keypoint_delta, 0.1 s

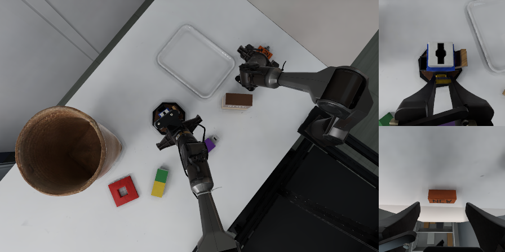R 267 889 323, 39 75 53, -81 0 59, 83. L -52 842 66, -29 87 41, 82 0 57, 25. Camera 938, 0 100 7, 100 0 0

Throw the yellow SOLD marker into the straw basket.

R500500500504500497496500503 L500492500479500486520500514
